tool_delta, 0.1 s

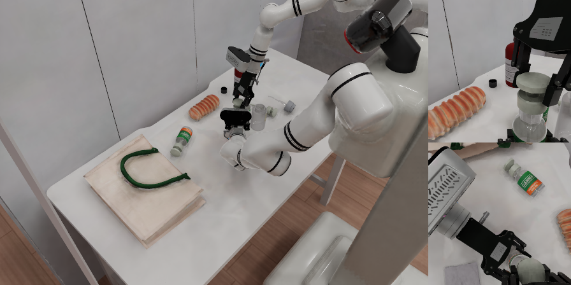R 90 845 986, -26 95 -16, -53 0 85, 37. L 87 929 978, 7 42 91, 100 0 -7, 45. Camera 974, 0 73 68, 100 0 0

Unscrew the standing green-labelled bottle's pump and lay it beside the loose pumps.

R510501471500500500493 L500500500500500500494
